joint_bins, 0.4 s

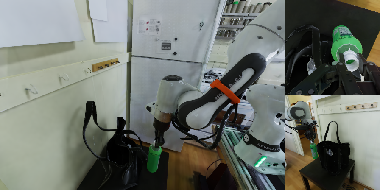R joints 64 17 -46 -138 22 152 -13, 487 136 417, 4 -1 -100, -23 97 -2, 27. Camera 480 556 879, 21 -88 -44, -96 -26 7

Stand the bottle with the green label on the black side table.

102 143 159 121 163 152 98 1
